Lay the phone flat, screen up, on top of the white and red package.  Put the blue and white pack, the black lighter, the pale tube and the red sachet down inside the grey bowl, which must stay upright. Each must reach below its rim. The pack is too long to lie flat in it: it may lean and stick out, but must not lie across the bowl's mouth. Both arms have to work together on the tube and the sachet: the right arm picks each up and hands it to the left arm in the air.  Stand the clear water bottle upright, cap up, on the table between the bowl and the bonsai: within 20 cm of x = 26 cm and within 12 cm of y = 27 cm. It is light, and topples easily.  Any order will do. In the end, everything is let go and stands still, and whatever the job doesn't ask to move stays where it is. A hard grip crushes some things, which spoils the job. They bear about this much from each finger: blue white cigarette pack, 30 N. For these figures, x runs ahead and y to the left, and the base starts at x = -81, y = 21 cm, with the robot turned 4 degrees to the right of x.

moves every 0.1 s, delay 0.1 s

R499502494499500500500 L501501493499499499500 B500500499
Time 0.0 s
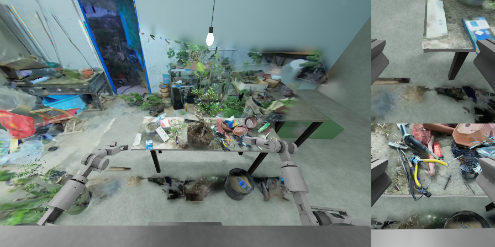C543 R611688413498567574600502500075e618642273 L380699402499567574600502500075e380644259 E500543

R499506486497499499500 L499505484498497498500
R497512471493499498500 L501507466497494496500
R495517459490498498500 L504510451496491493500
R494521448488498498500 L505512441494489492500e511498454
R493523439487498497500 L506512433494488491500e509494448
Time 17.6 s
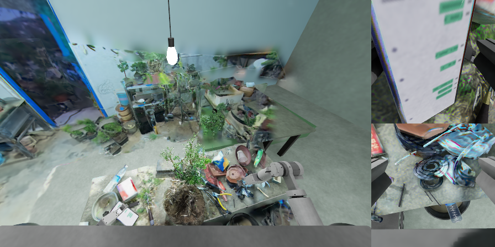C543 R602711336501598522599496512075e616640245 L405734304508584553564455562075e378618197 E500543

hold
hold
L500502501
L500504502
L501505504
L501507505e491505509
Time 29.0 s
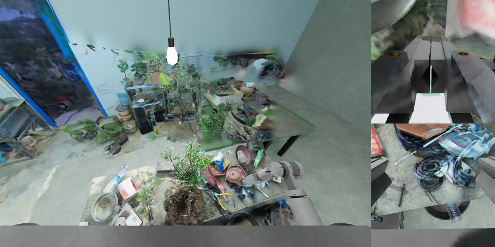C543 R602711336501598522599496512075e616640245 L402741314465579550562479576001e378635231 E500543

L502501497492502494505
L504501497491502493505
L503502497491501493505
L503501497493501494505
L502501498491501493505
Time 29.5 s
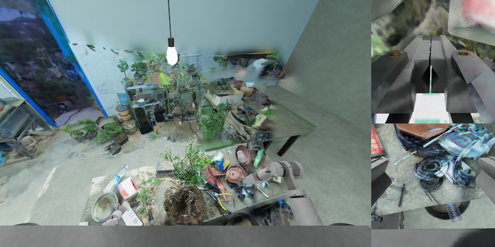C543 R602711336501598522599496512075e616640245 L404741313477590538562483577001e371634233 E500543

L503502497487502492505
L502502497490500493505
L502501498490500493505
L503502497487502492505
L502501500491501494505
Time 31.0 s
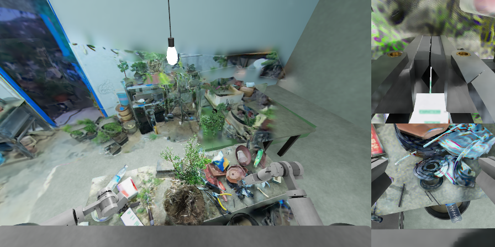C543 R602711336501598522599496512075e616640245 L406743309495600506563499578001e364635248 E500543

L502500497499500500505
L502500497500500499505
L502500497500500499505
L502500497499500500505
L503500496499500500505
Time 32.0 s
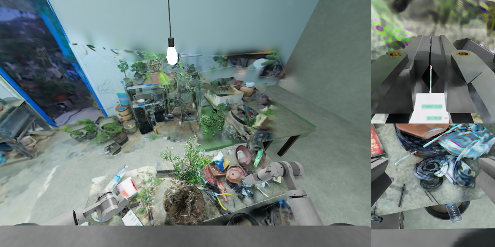C543 R602711336501598522599496512075e616640245 L407744307495600505563499577002e365635247 E500543

L503500497500500500506
L503500497
L503500497
L503500497
L503501497
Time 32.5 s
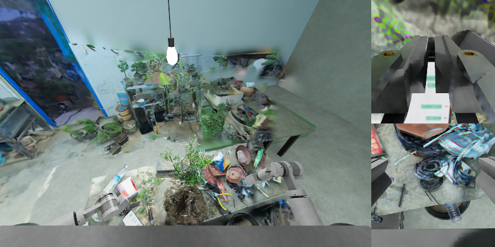C543 R602711336501598522599496512075e616640245 L409744305495600505563499577006e365635246 E500543

L503501497500500500525
L503500497500500500525
L502500497500500500518
L502501498
L503501497
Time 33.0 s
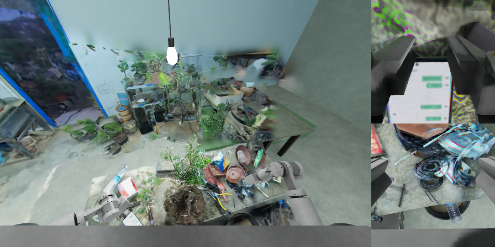C543 R602711336501598522599496512075e616640245 L410744304496600505563499577030e366635245 E500543

L503500497
L502500498
hold
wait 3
L505500498500503500500
L509500497500505500500
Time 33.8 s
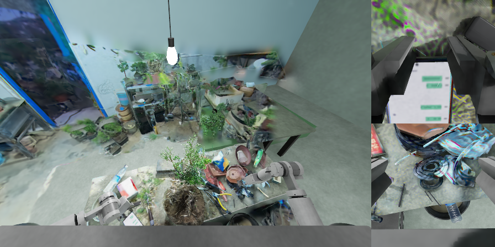C543 R602711336501598522599496512075e616640245 L412744303495600505564499577030e367636245 E500543

L512500496500506500500
L515500495500508500500
L515500494500508500500
L514500495500508499500
L514500494500508500500
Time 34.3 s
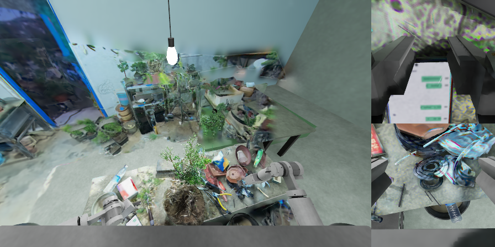C543 R602711336501598522599496512075e616640245 L419744299497600505574499567030e369636245 E500543

L514500494500508500500
L513500494500507500500
L511500495500506500500
L506493498500503500500
L500487501
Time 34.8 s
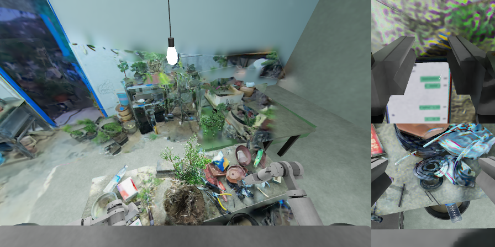C543 R602711336501598522599496512075e616640245 L425743297497600505581500559030e370636244 E500543

L500483498501500498519
L502482493502500496519
L508489481505501491538e481487462
L512497471508501486528e475478447
L514500465510501484518
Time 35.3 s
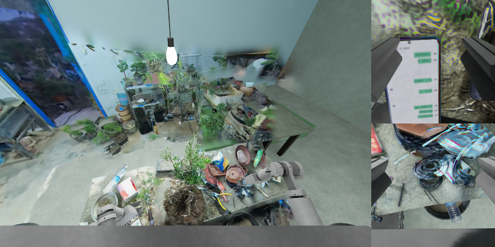C543 R602711336501598522599496512075e616640245 L430736290512598513581483557070e364631232 E500543

L513502459510501483500
L514504457510501482500
L514506457510501482500
L516506460510502483500
L516507461510502483500
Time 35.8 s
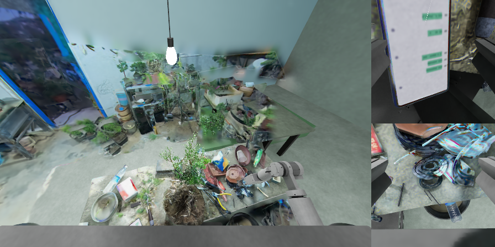C543 R602711336501598522599496512075e616640245 L438738271543585531570447548073e357616206 E500543

L511506472507501488500
L508502482504500492500
L503501493502499496500
hold
hold
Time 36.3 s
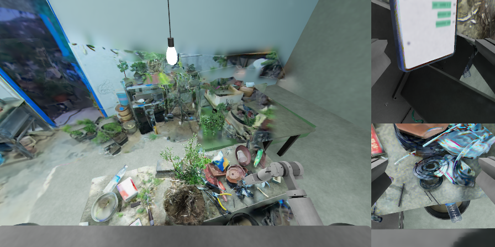C543 R602711336501598522599496512075e616640245 L441740262553576537562435544073e368612194 E500543

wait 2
L504504501
L507509501500499502500
L509512502
L511512504
L509511505
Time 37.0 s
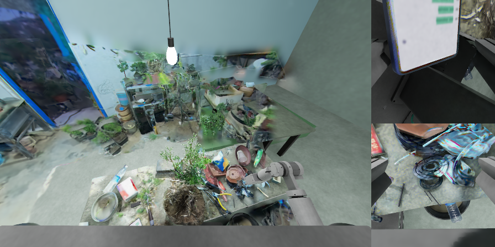C543 R602711336501598522599496512075e616640245 L444745263551577537563437545073e373614195 E500543

L508510506
L508510506
L507510506
L506508505
L505505503
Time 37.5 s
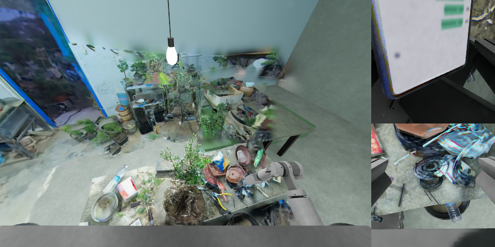C543 R602711336501598522599496512075e616640245 L447750265551577537563437544073e377618198 E500543

L502503502
hold
hold
hold
L501501500498499502500
L501502501497499503500
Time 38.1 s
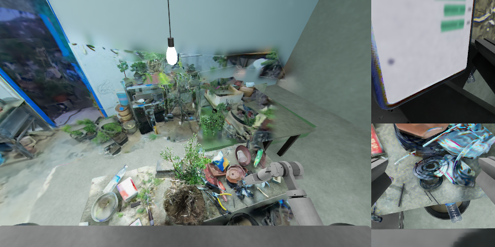C543 R602711336501598522599496512075e616640245 L447751265550578537564438545073e378619199 E500543

L501501501496500504500
L499501499496500505500
L498501499497500505500
L499501499497500504500
hold
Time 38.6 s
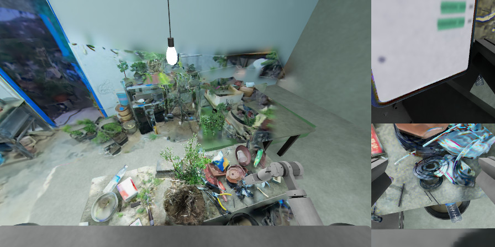C543 R602711336501598522599496512075e616640245 L449751265544584532568446549073e377620200 E500543

hold
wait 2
L499500501
L499501503
L499501502500500500485
L500500501500500500485
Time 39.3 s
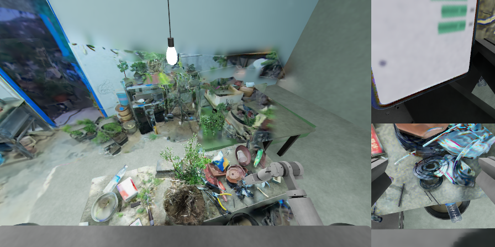C543 R602711336501598522599496512075e616640245 L448751266544584532568446550071e376620201 E500543

L500499500500500500488
L499499499500500500488
L499500500500500500488
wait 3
L500497500
L500494500
L500491500
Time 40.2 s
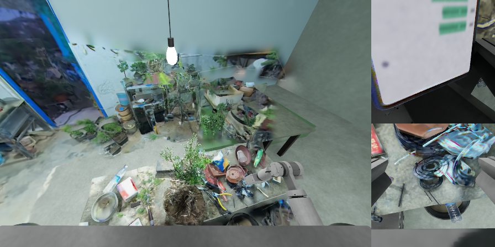C543 R602711336501598522599496512075e616640245 L448750267544584532568446550071e375620201 E500543

L500488499
L500490500
L500493500
L500497500
hold
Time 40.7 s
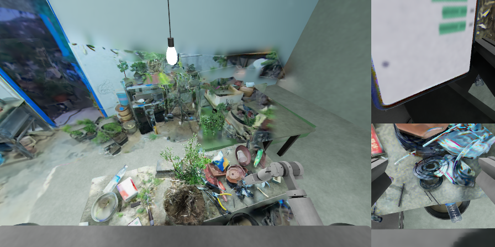C543 R602711336501598522599496512075e616640245 L448746267543584532568446550058e373618200 E500543

hold
hold
hold
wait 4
L500499500502499498500
L499499499504498495500
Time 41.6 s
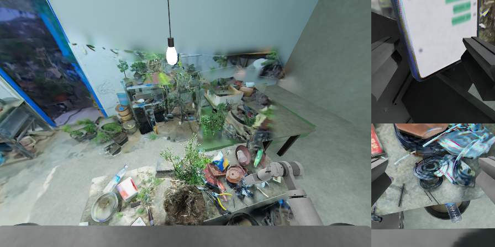C543 R602711336501598522599496512075e616640245 L448745267545583533567444549056e375618199 E500543

L499498498508495491500
L500497497511493488500
L501496495511493486494
L500497497512493486494
L499497500512492487493
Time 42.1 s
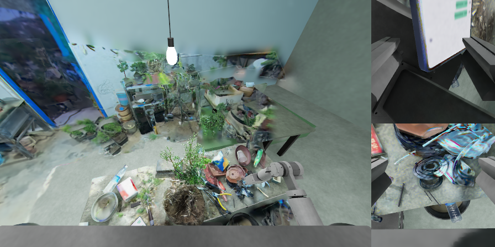C543 R602711336501598522599496512075e616640245 L446745264556565552549424542050e386618195 E500543

L500496501511492487500
L503499504507496491500e501522528
L505501508504498495500e500516524
L505503506502499498500
L506503507
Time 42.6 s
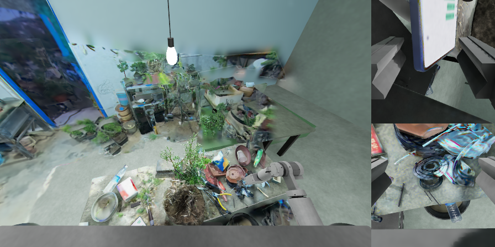C543 R602711336501598522599496512075e616640245 L448745265560550563535413536049e390626205 E500543

L504502504
hold
hold
hold
hold
L502498501500500500482
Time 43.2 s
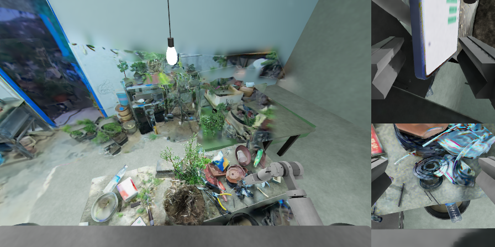C543 R602711336501598522599496512075e616640245 L449746266560550563535413536049e390627207 E500543

L504497502500499499482
L503495501500499499484
L501493501501500499500
L499493500501500499493
L500493501501500499494
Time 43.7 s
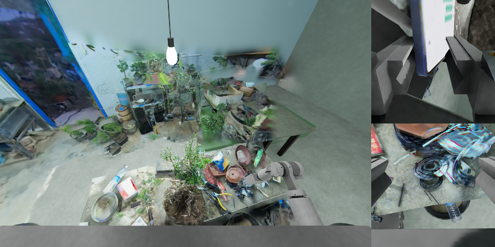C543 R602711336501598522599496512075e616640245 L450743267560548564533412535024e390626206 E500543

L501493500502500498493
L501493500e493501503
L501494501501500499494e492500502
L500494500502500498500
L500493501502500498490
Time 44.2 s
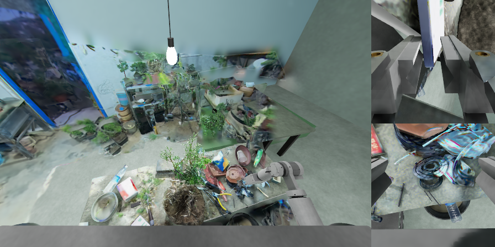C543 R602711336501598522599496512075e616640245 L451739267561544565530410533014e388625205 E500543

L500494500501500499493
L500497500500500500490
L500499500500500500491
L500500500500500500492
L500500500500501500492
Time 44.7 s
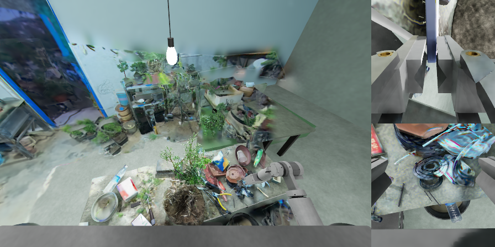C543 R602711336501598522599496512075e616640245 L451738268562543566529410533009e388625205 E500543

hold
hold
hold
hold
L500497501498500502492
L500495501495500504492
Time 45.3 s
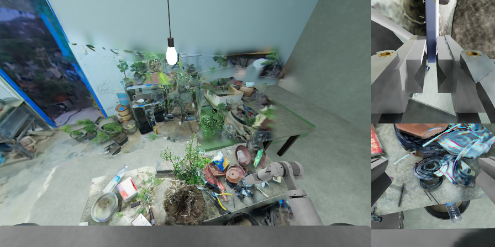C543 R602711336501598522599496512075e616640245 L451737268561545565530411533009e387623202 E500543

L500493499491499506492
L499490499489499507492
L500489501488500507492e487476477
L500493499488500507492e487481484
L500494498488500507492
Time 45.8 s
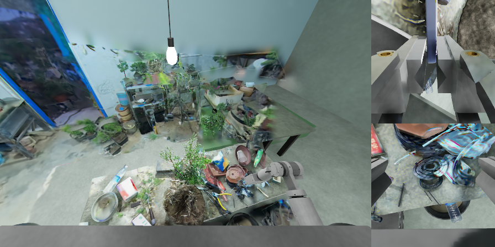C543 R602711336501598522599496512075e616640245 L451733269554563555540423550009e383612190 E500543

L502491503489500507492
L502492504489500507492
L503493504489500507492
L503494504489500508492
L503494505489500508492
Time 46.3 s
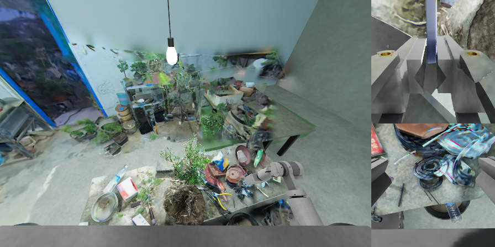C543 R602711336501598522599496512075e616640245 L452729271544581540550441564008e383610188 E500543

L505494505490500508492
L504496505490500508492
L504496506489500508492e495524525
L504496506489500508492e490529533
L503496510491502509492
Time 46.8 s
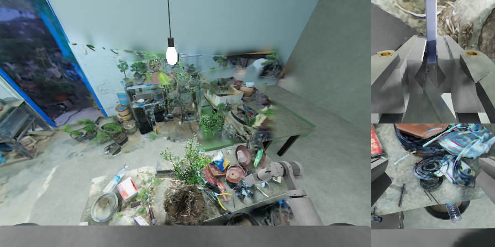C543 R602711336501598522599496512075e616640245 L454727273531593522557464574008e388617196 E500543

L506496510490500508492
L506497508491500506492e506524535
L504498506493500504492e495522535
L500499505498501503492
L501499502
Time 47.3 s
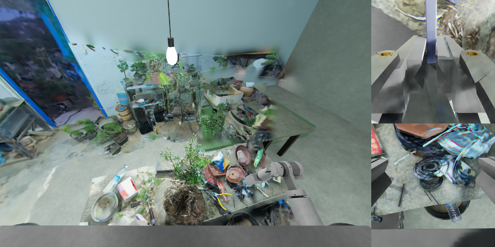C543 R602711336501598522599496512075e616640245 L456726277521597509560479577008e390628210 E500543

hold
hold
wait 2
L500502501500499500507
L500504501
L501505501e484507516
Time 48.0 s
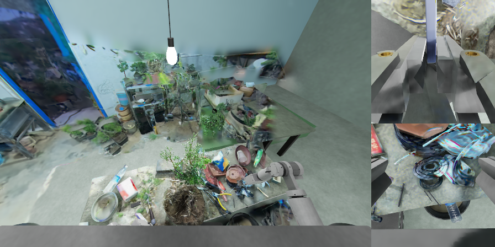C543 R602711336501598522599496512075e616640245 L456727277521597509560480577008e389629212 E500543

L502506501e479509521
L500506501500501500514
L500505502
L499505502503499504500e495504510
L499505502506498507495e498504510
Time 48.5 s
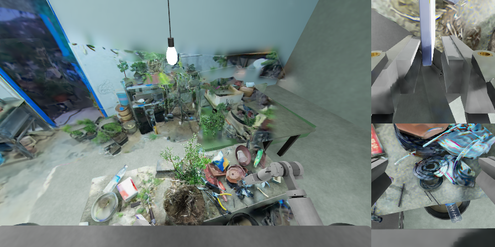C543 R602711336501598522599496512075e616640245 L458729277520597511559479578020e386631217 E500543

L499505502507498508495
L499505502507497509495
L501504502506498507500e507504509
L501503501504499506500e500507517
L499502503503500504500
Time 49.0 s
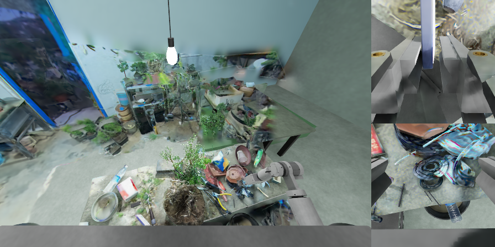C543 R602711336501598522599496512075e616640245 L457732278505597522559479578015e388632219 E500543

hold
hold
hold
hold
L500500500500500500485
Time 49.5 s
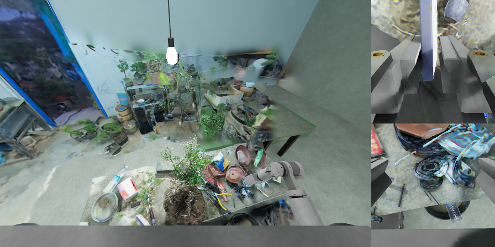C543 R602711336501598522599496512075e616640245 L456732278503597523559479578015e388633222 E500543

L500499500500500500485
L500499500500500500493e491504513
L500500500500500500492e489505517
R507499500500498500500 L498495499501501499492
R513498499500496500500 L497489498
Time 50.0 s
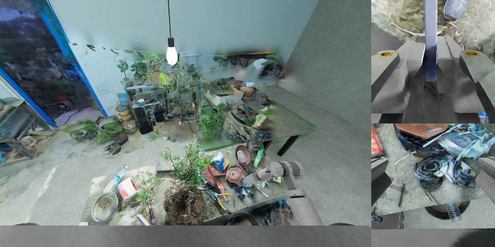C543 R602711336501598522599496514075e618640245 L457731278504597524558478578008e385634224 E500543

R524497498500494500488 L495484496502499499492
R532496497499492501488 L494480497503499498492e480499504
R533496497499492501484 L487483506504502496492e464498511
R535496497499492500494 L480485516506505494492
R534497497499491500493 L474487522507507493492
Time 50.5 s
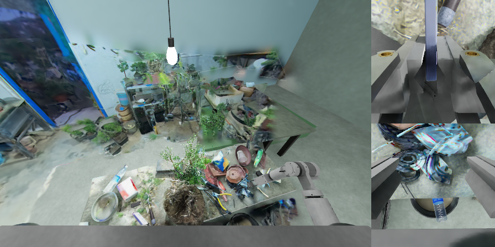C543 R618709336497598521596497528056e631638244 L452722282511594531559468575008e372630224 E500543

R533496498499492501500 L472489526508508492492
R535496497499492501500 L470489529509509491492
R535496497499491500500 L470490528508509491492
R533496497499492501500 L471490528508508491492e448471512
R534496497499492501500 L470489529508508491492e454469507
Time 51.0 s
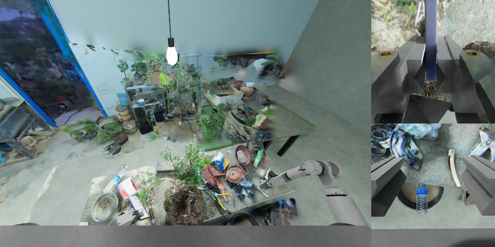C543 R635707333493598518590499544052e647633244 L437715298532584544562446557008e346620227 E500543

R526497498499494500500 L473491526509505490492
R518498499499496500500 L473492527511503489492
R509499500 L477495524512499489493
R502500499 L484496520512494488493
L490499515512490489493
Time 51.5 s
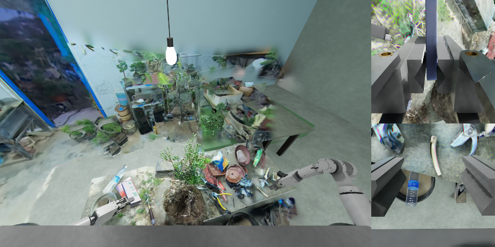C543 R644707333491598516587500550052e654629245 L422710314547564560552424540008e350612211 E500543

L498500511510486487493
L504497514511485486493
L503496518511485486493
L502496520512485486492e541515514
L499497520512485488492e515515518
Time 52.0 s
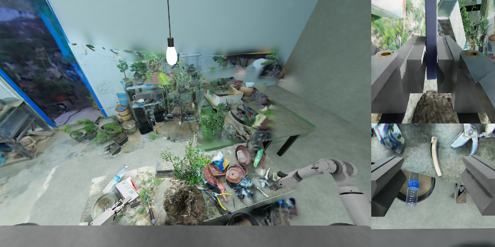C543 R644707333491598516587500550052e654629244 L420713316540541582529410532008e392619196 E500543

L499496521511486487492
L497498519510487487492
L500495518509491491492
L502495515506494493492
L503497512503498496492
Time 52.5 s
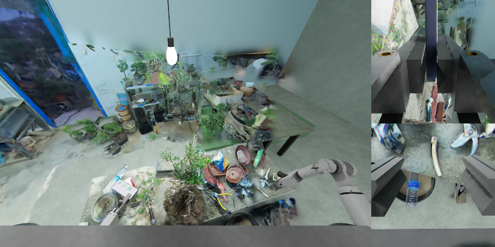C543 R644707333491598516587500550052e654629244 L417713320526523594510403521008e398625203 E500543

L504498510501500497492
L503497510
L503497510
L503497509
L503497509
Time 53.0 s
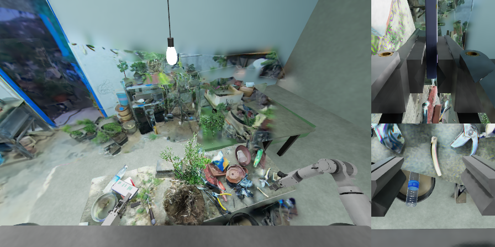C543 R644707333491598516587500550052e654629244 L417713321525522594508402520008e398626205 E500543

L501498506
L501499504
L501499502
hold
hold
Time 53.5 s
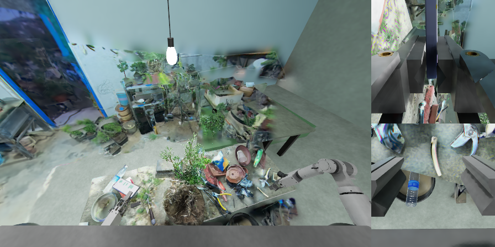C543 R644707333491598516587500550052e654630244 L418712323526521594507402520008e398627205 E500543

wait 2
R500507500e500507500 L500507500e499507500
R500514500e500514500 L499514500e499514500
R500518500e500518500 L500518500e499518500
R500518500e500518500 L500518500e500518500
R500512500e500512500 L500512500e500512500
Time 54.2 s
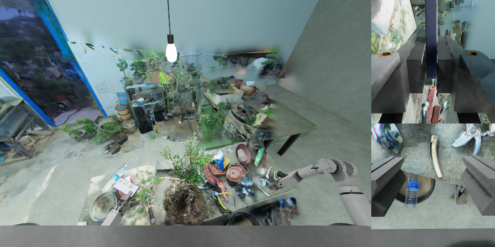C543 R641712332491598516586500550052e652633244 L415717321526521594507402520008e395631204 E500543

R500506500e500506500 L500506500e500506500
R500503500e501503500 L500503500e500503500
R500503500e501504500 L500503500e500504499
R500503500e501505501 L500503500e500504498
R500503500e501506501 L500503500e500505497
